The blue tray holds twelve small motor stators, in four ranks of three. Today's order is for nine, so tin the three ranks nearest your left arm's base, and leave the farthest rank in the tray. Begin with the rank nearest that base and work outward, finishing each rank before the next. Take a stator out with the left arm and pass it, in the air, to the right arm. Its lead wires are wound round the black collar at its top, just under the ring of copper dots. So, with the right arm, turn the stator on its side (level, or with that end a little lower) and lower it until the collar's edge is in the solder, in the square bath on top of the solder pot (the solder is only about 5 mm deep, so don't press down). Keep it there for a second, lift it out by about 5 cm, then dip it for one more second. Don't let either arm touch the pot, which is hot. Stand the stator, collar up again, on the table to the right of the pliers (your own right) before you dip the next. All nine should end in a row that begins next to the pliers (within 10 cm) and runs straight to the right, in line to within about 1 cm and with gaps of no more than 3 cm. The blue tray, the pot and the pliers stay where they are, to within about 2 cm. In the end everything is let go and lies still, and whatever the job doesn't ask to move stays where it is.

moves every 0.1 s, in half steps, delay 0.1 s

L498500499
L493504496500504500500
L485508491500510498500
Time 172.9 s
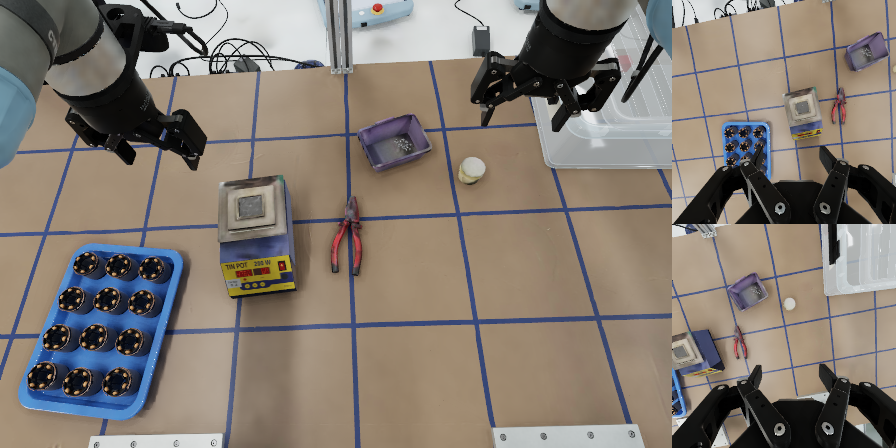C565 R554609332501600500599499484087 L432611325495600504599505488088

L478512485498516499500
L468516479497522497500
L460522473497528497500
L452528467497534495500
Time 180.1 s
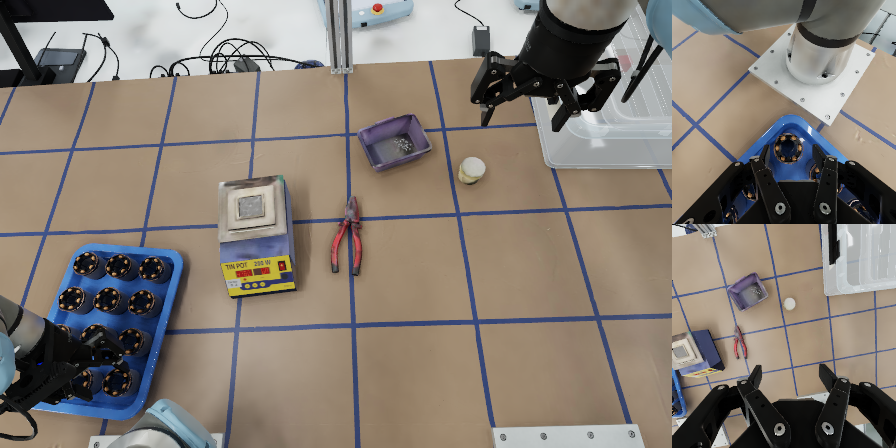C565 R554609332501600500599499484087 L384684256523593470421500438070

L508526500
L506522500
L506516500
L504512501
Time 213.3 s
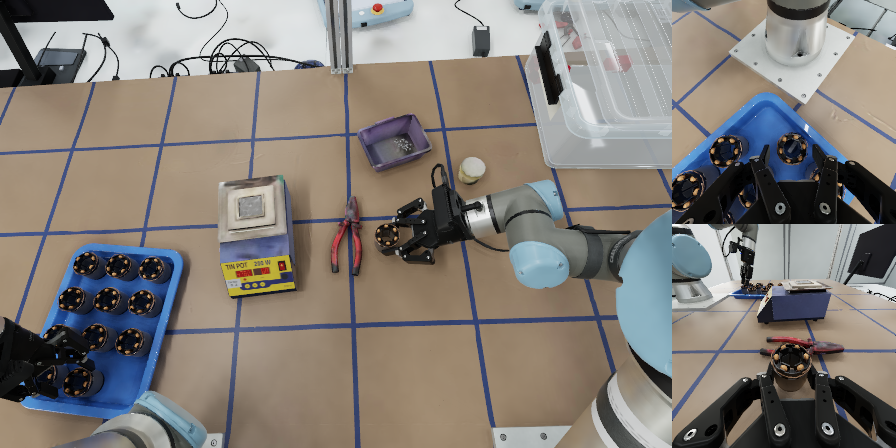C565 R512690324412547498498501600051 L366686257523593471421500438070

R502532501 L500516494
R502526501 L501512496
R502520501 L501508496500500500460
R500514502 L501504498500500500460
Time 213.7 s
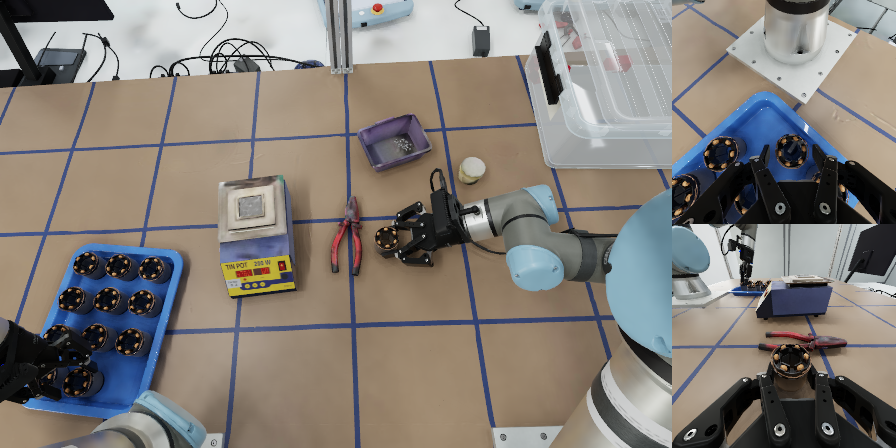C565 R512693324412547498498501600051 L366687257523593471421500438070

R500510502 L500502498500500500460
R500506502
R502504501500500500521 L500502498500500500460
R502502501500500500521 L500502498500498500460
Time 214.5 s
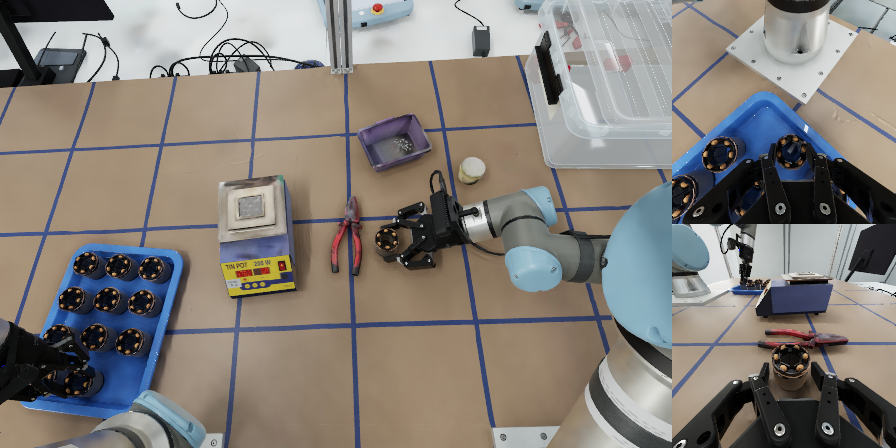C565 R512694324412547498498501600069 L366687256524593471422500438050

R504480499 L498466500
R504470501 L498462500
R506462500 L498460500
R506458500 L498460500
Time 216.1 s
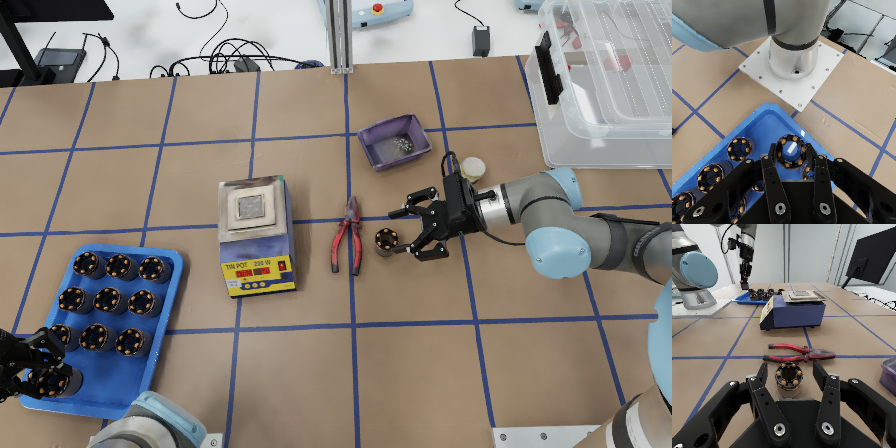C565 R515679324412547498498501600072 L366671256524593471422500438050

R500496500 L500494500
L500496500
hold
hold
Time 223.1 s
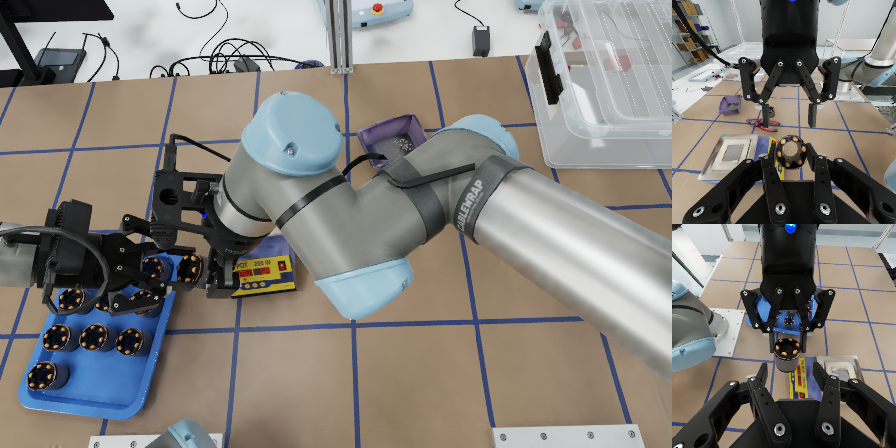C565 R443631294447585495490499599072 L437633293579561508510500401050

R474546494
R474546494
R478540495
R482536494
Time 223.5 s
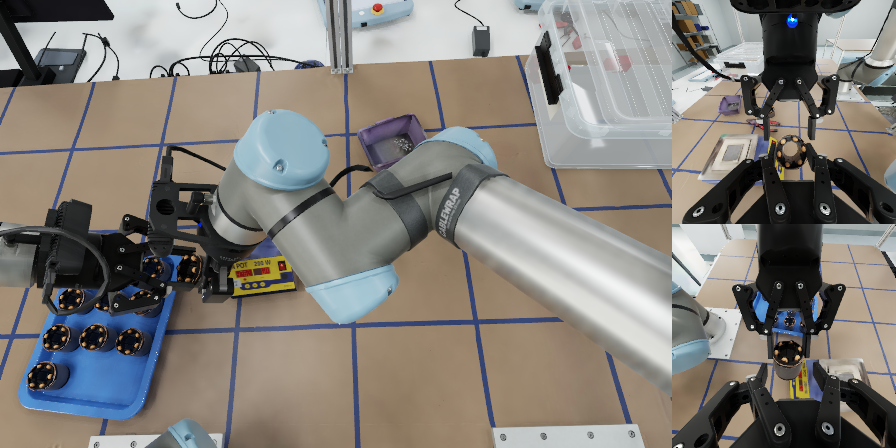C565 R440636294447585495490499599072 L437633293579561508510500401050

R484532494
R486528495
R488524495
R493518496
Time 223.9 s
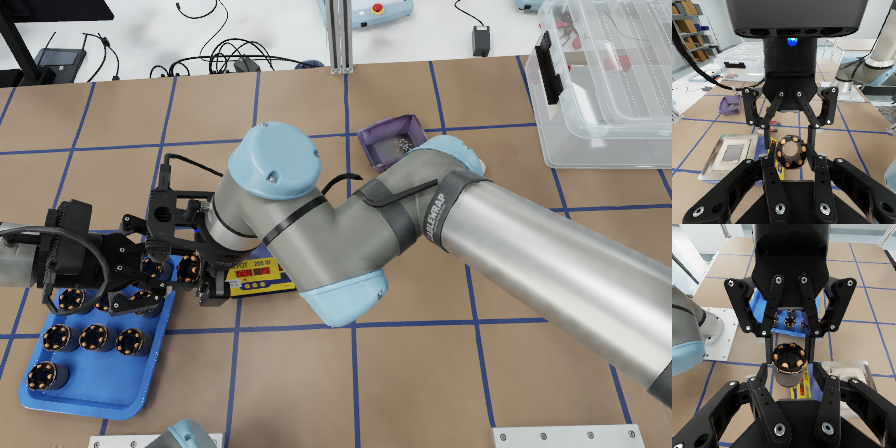C565 R438639294447585495490499599072 L437633293579561508510500401050

R495514495
R497512497498500499460
R497510497498500499460
R499510496498500499460
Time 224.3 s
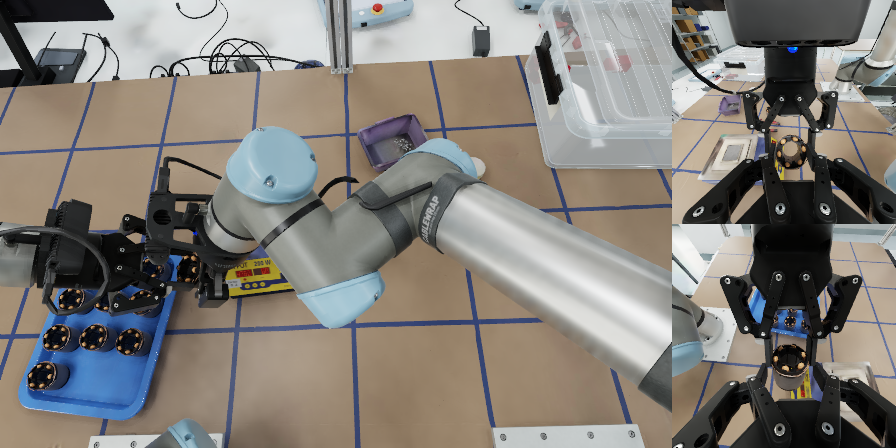C565 R437640294447585495490499599072 L437633293579561508510500401050

R500508498
R500504498500498500460
R500504500500500500460
R500504500500500500460 L500500498500500500520
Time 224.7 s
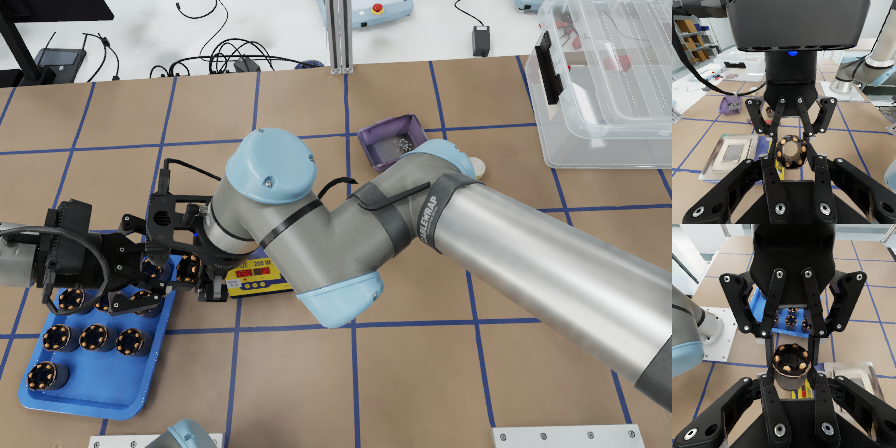C565 R437640293447585494490500599050 L437633294578561508510500401050

R500502500500500500460 L500500498500500500520
R504496501 L493494498500500500520
R509488502 L489486497500500500520
R515478500 L481478499500500500515
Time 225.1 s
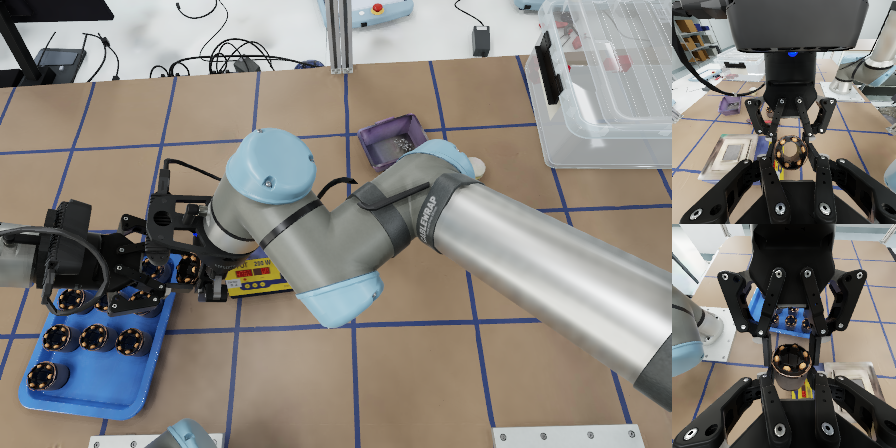C565 R437640293447585494490500599050 L437633293579561508510500401062

R519468503 L475472498
R521460503 L470468497
R524456504 L468466498
R519464503 L475474498
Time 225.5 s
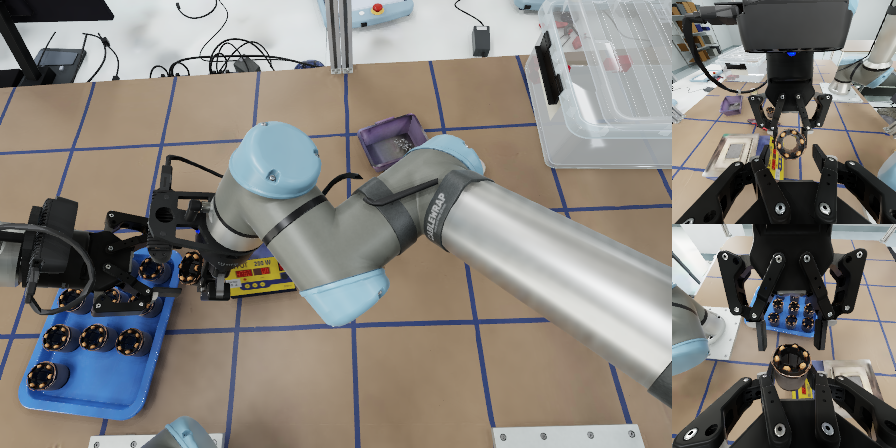C565 R439637293448585494490501599050 L434629293579561508510500401070

R513474503 L483482498
R509482502 L489490499
R504488501 L494494500
R502492501 L496498499
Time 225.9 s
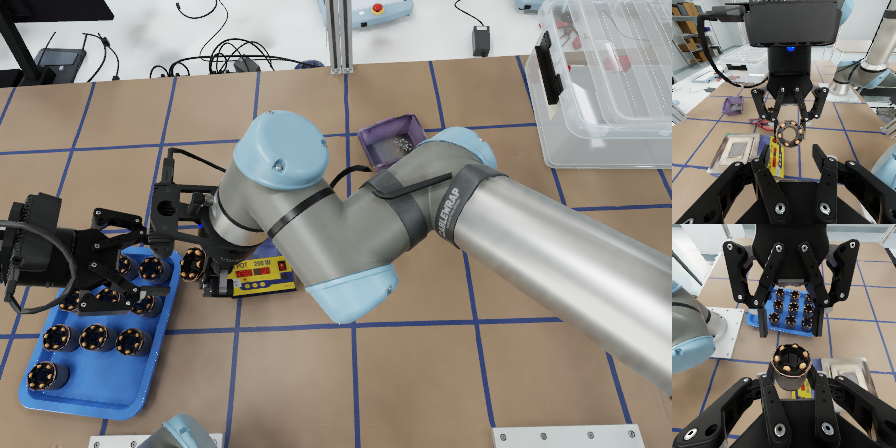C565 R441635293448585494490501599050 L432627293579561508510500401070

R500492502
R500494502
R500496502
hold
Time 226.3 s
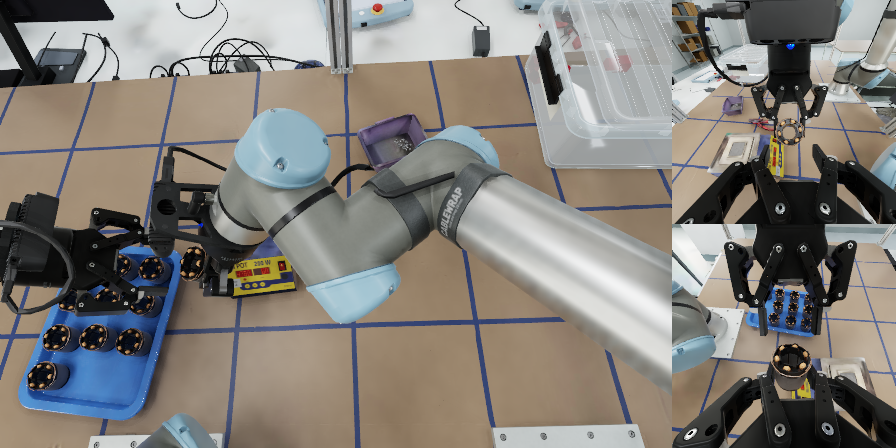C565 R441634294447585494490500599050 L432627293579561508510500401070

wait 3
L496504501500502502500
L479518499506506507500
L452538498510514514500
L420564493516522523500
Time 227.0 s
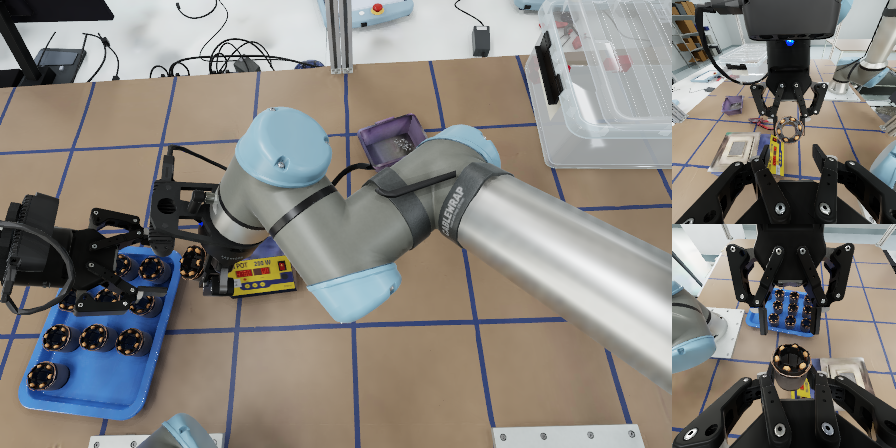C565 R441634294447585494490500599050 L431628293578563508509501400070

L385590486522532530500
L354612477526542537500
L324628466527552543500
L299640454526560547500
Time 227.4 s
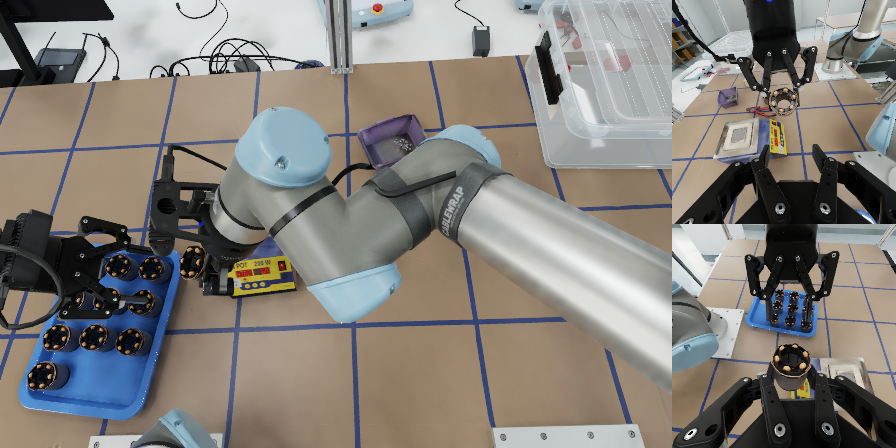C565 R441634294447585494490500599050 L416639291570572504494511401070

L281646440522568548500
L326612449516554537500
L319610438511556536500
L314606425507560535500
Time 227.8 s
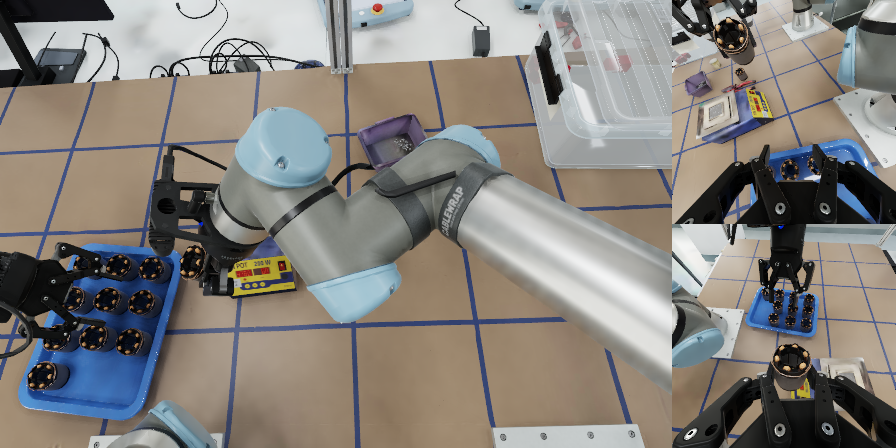C565 R441634294447585494490500599050 L393655285555583495467516407070

L300610410505564536500
L293608397501568535500
L300598392495566530500
L318584391492562527500
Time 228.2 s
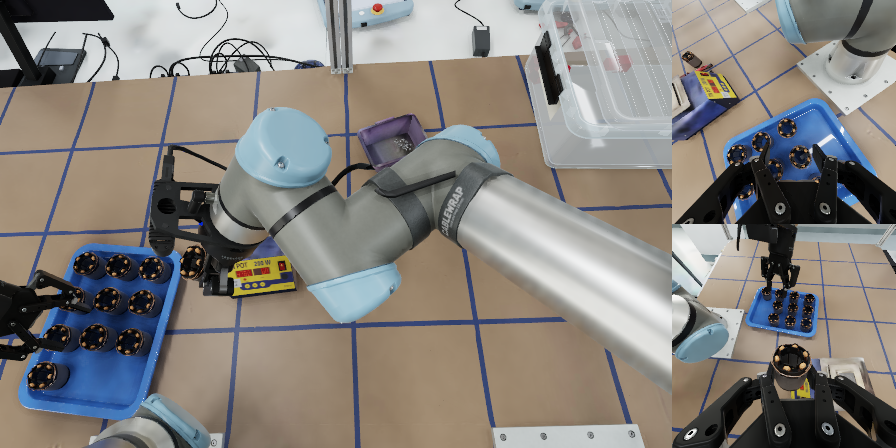C565 R441634294447585494490500599050 L372666276541590486445512418070

L343570399489554521500
L373554412489544515500
L407538433490532511500
L441524455493520506500
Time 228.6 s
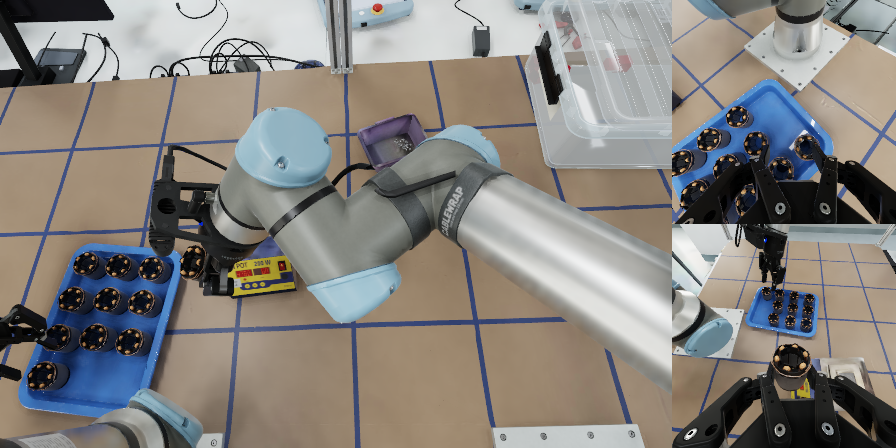C565 R441634294447585494490500599050 L350676263526593473425502434070

L468514473497512503500
L484506485499506502500
L494504493
L499502496
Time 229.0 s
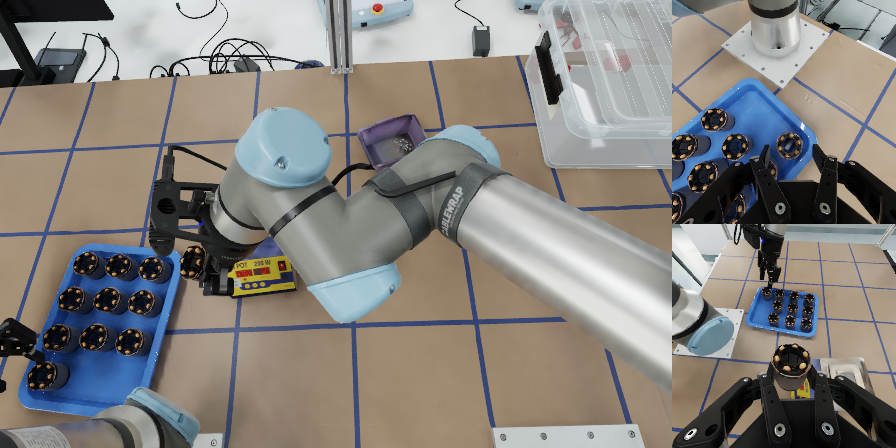C565 R441634294447585494490500599050 L346677260523593471422500437070

hold
R501502504501498498490
R502512516511492493490
R504526534521484486490
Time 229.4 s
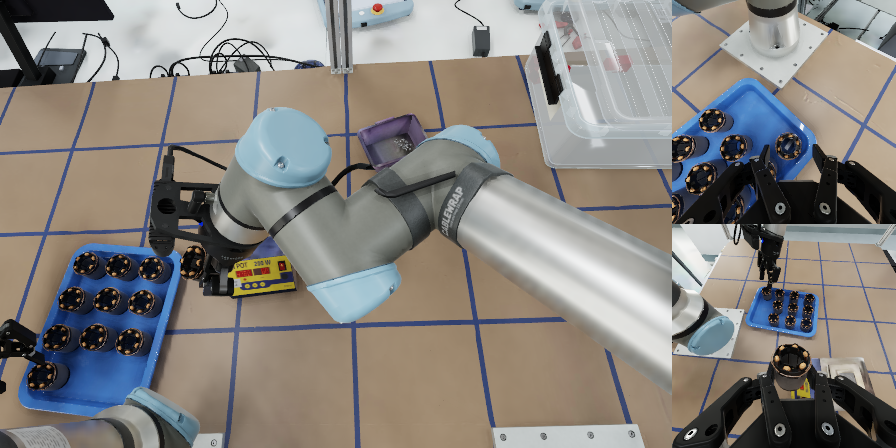C565 R441634294448585495489500599050 L346678260523593471422500438070

R506542556536476479490
R509556578548466469490
R513566600560456458490
R515570618567446448490
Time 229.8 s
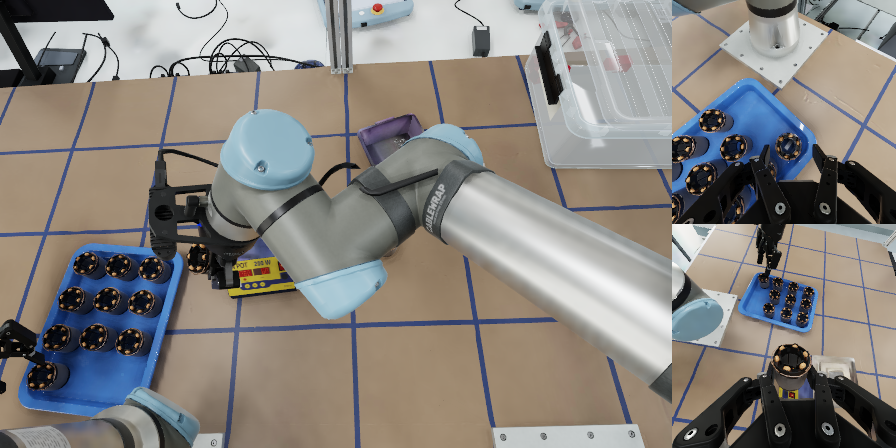C565 R442639299455589501480489597050 L346677260523593471422500438070

R519570631571438439490
R521564641573432430490
R522556645574428424490
R521544643570428418490
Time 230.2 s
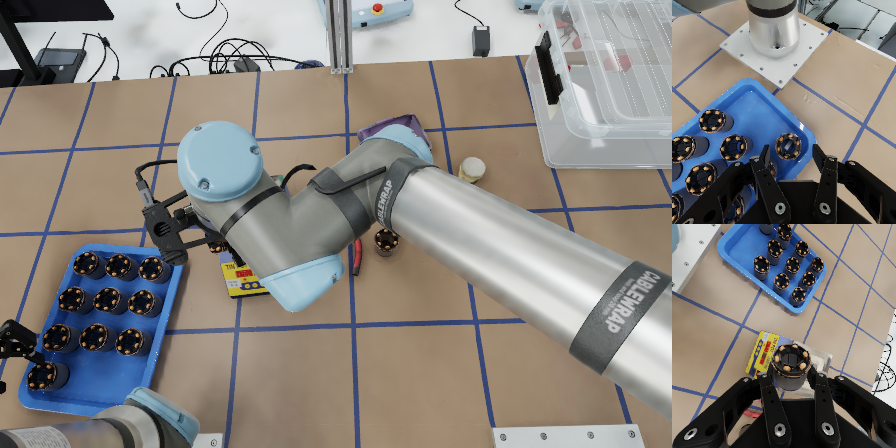C565 R444648314475595520453470583050 L346677260523593471422500438070

R520530637567428413490
R517516626561432413490
R514506612553438415490
R510496597546446418490
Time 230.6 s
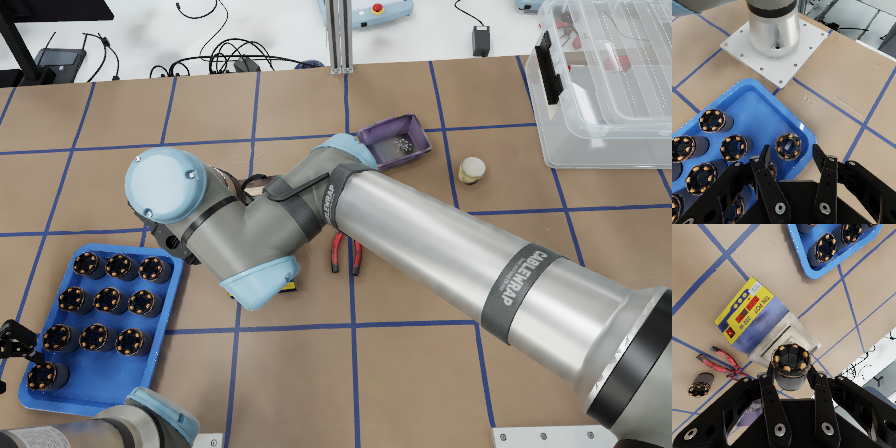C565 R447652331498591542421473555050 L346677260523593471422500438070

R507490579537456427490
R505488561530464439490
R502488543522474455490
R501492529513484470490
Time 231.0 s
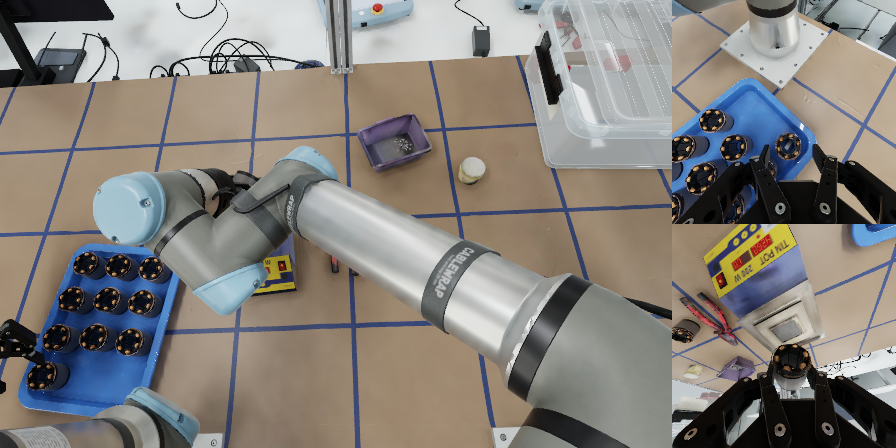C565 R448652341515580558406492534050 L346677260523593471422500438070

R500494516508492483490
R500496508504496491490
R499498504
hold
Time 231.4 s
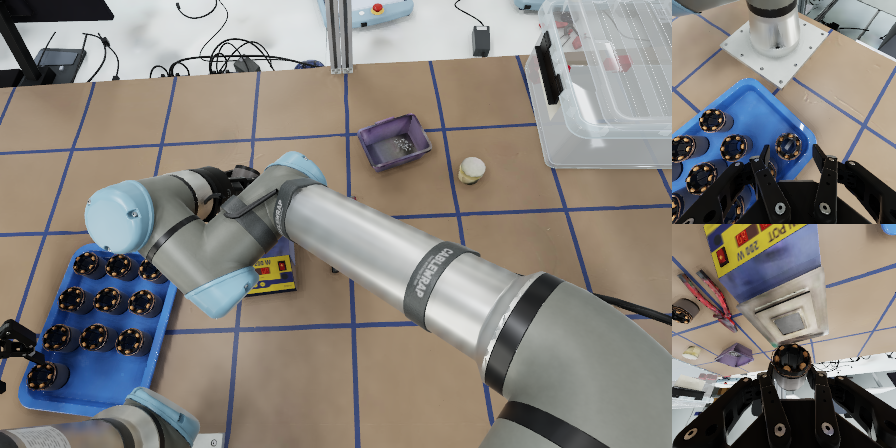C565 R448651343519576562404500529050 L346677260523593471422500438070

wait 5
R500508500
R500516500
R500528500
R500538498
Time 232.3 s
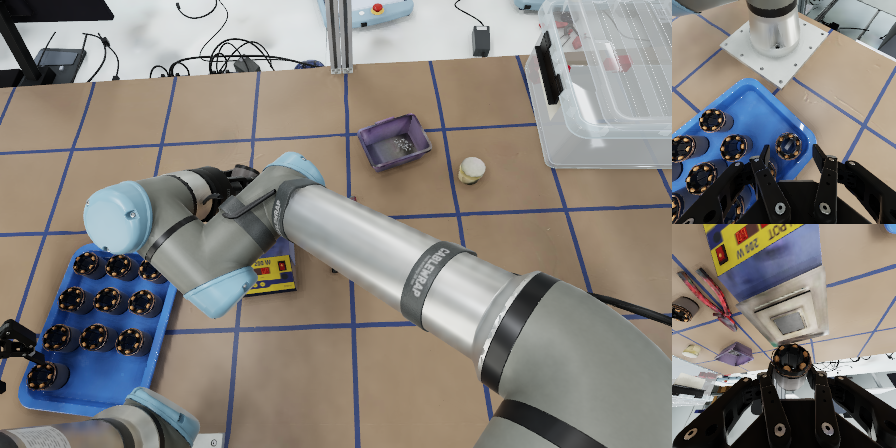C565 R448651344519575563404501529050 L346677260523593471422500438070

R501546498
R501550498
R501550498
R501542498
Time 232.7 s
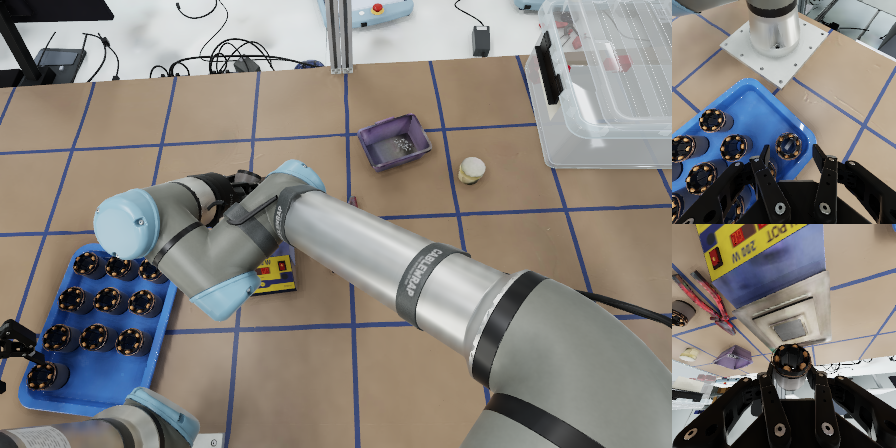C565 R448657344519575563404500529050 L346677260523593471422500438070

R501536498
R501532498
R500526498
R500522498
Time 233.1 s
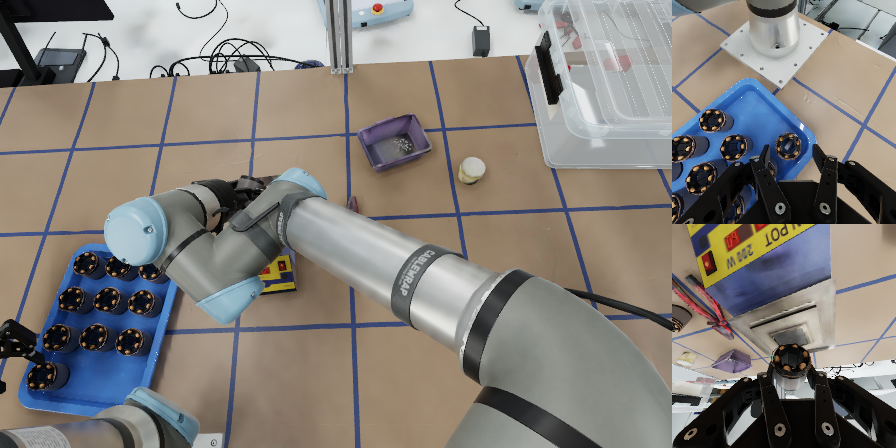C565 R448661343519575563404500529050 L346677260523593471422500438070

R500516498
R500512498
R501508498
R501506498
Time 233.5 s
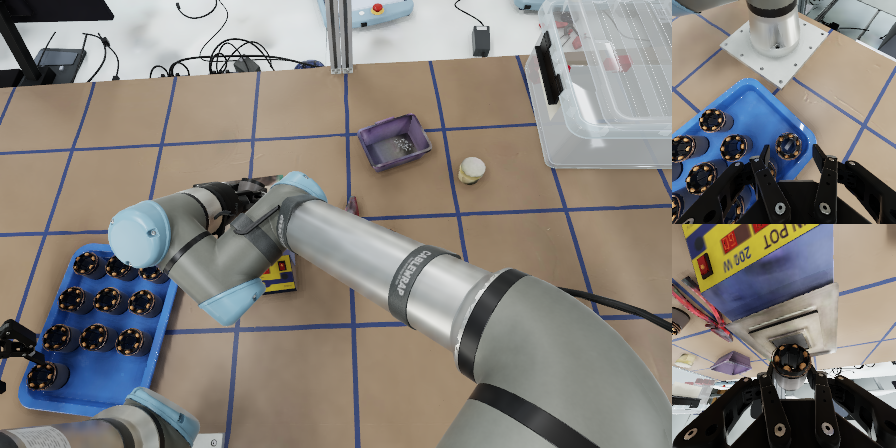C565 R448663343519575563404501529050 L346677260523593471422500438070

R502504500
hold
hold
hold
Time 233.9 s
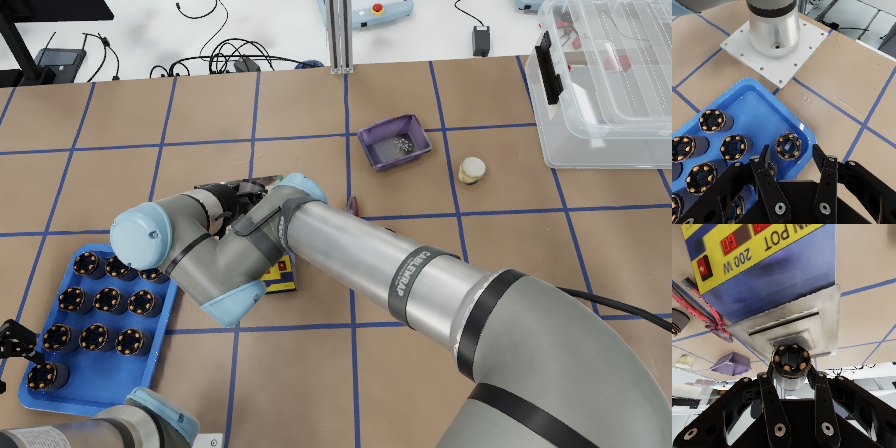C565 R448663343519576562404501529050 L346677260523593471422500438070

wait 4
R500494500
R500488500
R500476500
R498464500
R498454500
R498448500
R498446500
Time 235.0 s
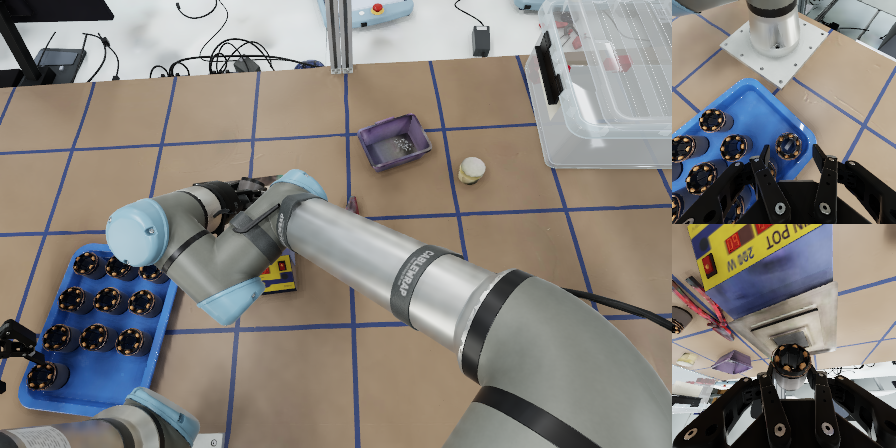C565 R448661343520576562404501529050 L346677260523593471422500438070

R498444500
R500444500
R500454500
R500462500
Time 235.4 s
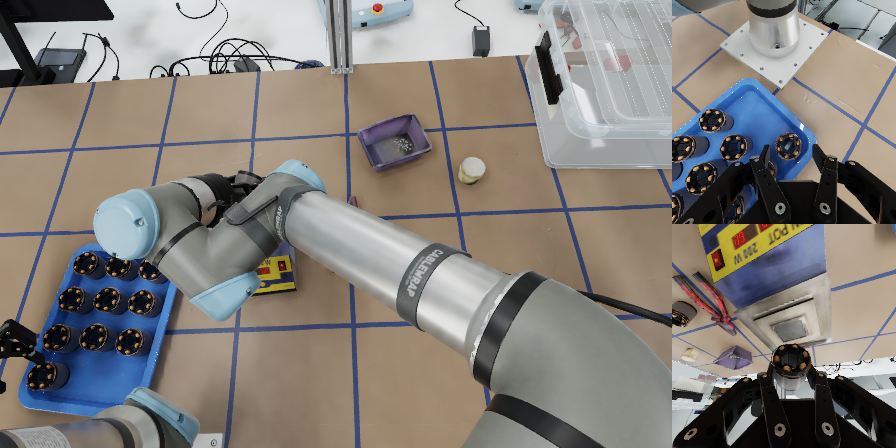C565 R448655343520576562404501529050 L346677260523593471422500438070

R498468500
R498484500
R498498500
R498516500
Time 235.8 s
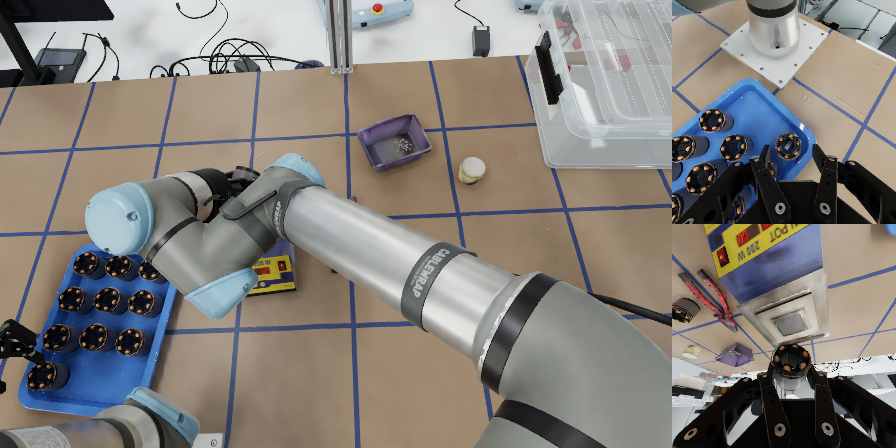C565 R448652343520576562404501529050 L346677260523593471422500438070

R498528499
R500540498
R500548498
R500550498
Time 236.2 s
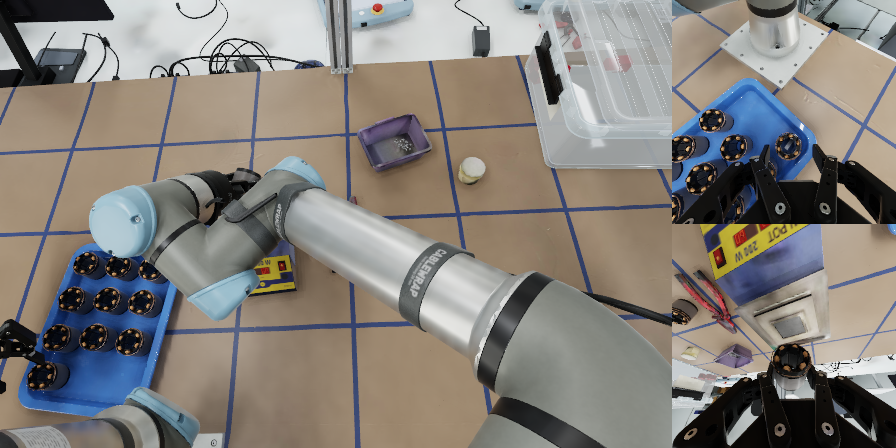C565 R448654343519576563404500529050 L346677260523593471422500438070

R500546498
R500542500
R500536500
R500528500
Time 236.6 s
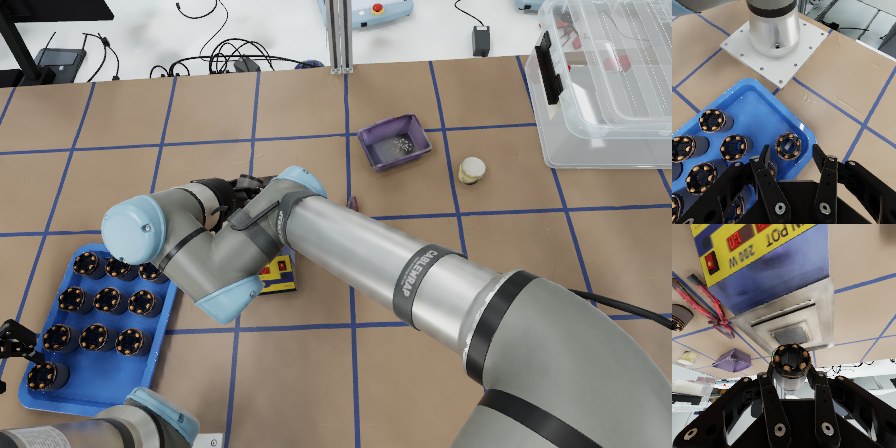C565 R448660343519576563404500529050 L346677260523593471422500438070

R500522500
R500516500
R500512500
R500508500
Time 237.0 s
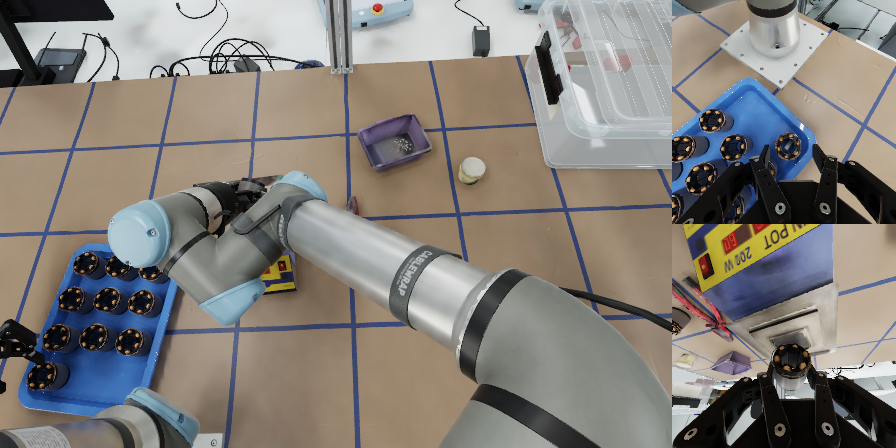C565 R448662343519576563404500529050 L346677260523593471422500438070

R500506498
R500504498
hold
hold
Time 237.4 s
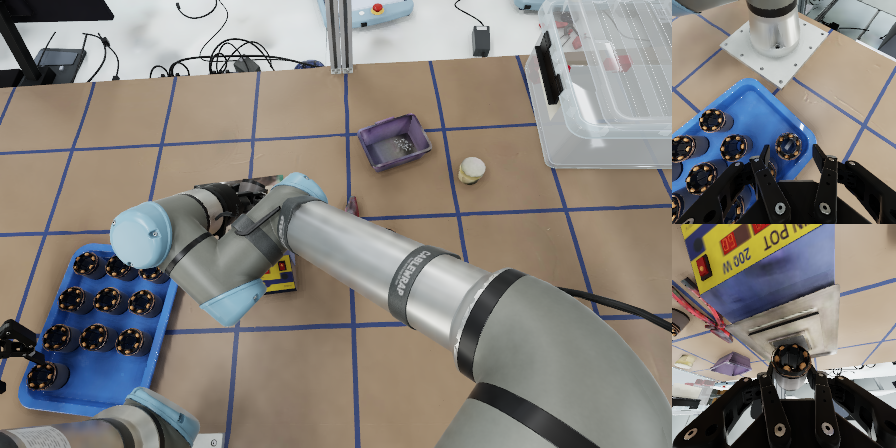C565 R448663343519576563404500529050 L346677260523593471422500438070

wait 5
R500494500
R500488500
R500478502
R500468502
R502464501487500505490
R506466500471500509490
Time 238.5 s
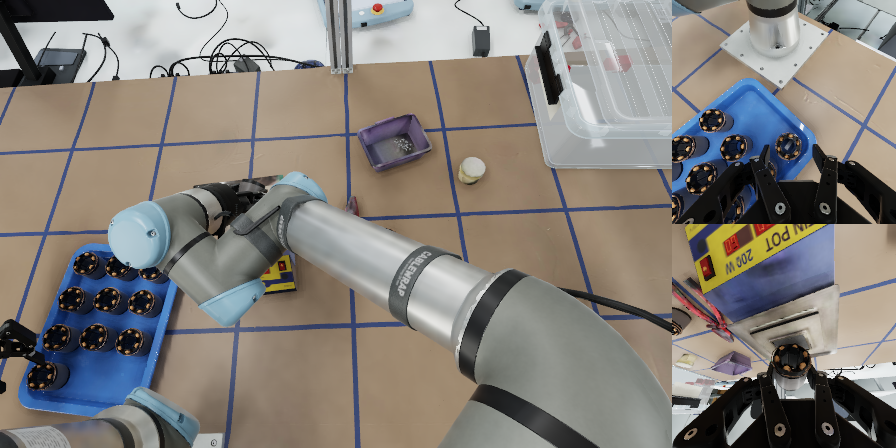C565 R448662343520576562404501529050 L346677260523593471422500438070

R510470500458500515490
R514472499449500517490
R514472499443500518490
R516470496441500519490
